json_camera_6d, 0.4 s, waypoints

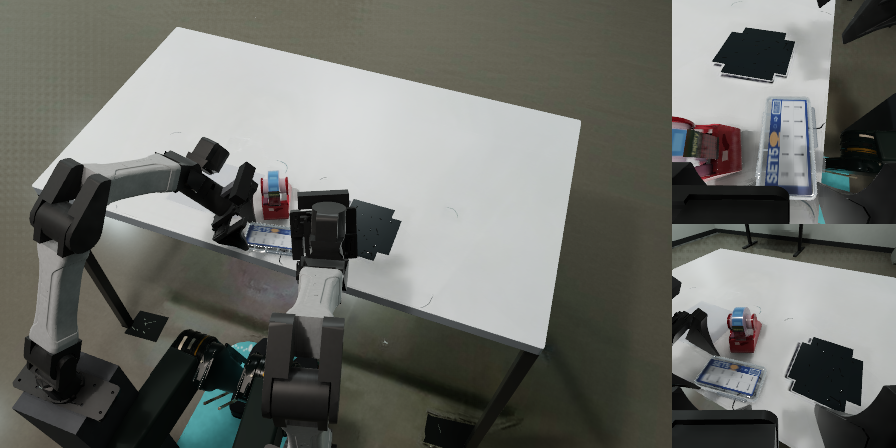R -26 36 1159, -7 -37 93, 100 -5 5, 74. L -198 22 1279, 71 51 48, -14 78 -61, 67. Camera 1049, 0 -60 -80
{"right": {"position": [-0.026, 0.036, 1.159], "rotation": [-0.032, -0.927, -0.373, 0.997, -0.055, 0.050], "gripper": 0.074}, "left": {"position": [-0.198, 0.022, 1.279], "rotation": [0.685, -0.370, -0.627, -0.139, 0.779, -0.612], "gripper": 0.067}}

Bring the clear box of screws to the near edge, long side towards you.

{"right": {"position": [-0.026, 0.036, 1.159], "rotation": [-0.032, -0.927, -0.373, 0.997, -0.055, 0.050], "gripper": 0.074}, "left": {"position": [-0.195, 0.018, 1.277], "rotation": [0.672, -0.371, -0.641, -0.144, 0.783, -0.605], "gripper": 0.056}}
